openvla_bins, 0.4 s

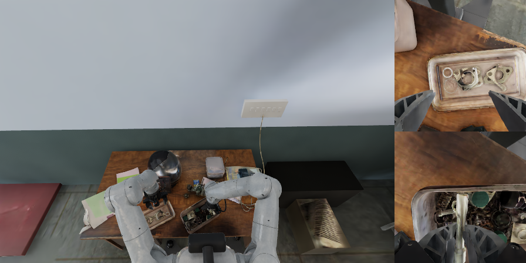R 91 499 1172, 0 68 73, -88 35 -32, 12. L -246 474 1142, 9 81 58, -93 27 -24, 70. Camera 1301, 0 -68 -74

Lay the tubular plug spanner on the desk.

133 109 107 128 128 128 9 128 128 128 128 128 128 225
